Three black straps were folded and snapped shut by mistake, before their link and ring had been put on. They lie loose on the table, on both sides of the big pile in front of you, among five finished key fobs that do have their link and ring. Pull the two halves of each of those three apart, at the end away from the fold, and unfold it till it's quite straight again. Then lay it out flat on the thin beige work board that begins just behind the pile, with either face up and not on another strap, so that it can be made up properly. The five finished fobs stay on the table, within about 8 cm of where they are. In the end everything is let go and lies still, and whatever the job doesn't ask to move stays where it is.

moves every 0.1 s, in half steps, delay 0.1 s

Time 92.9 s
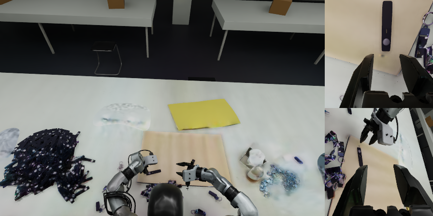C546 R526713351418544537501437578037e590686296 L486751365523597503525497403037e454705324

done
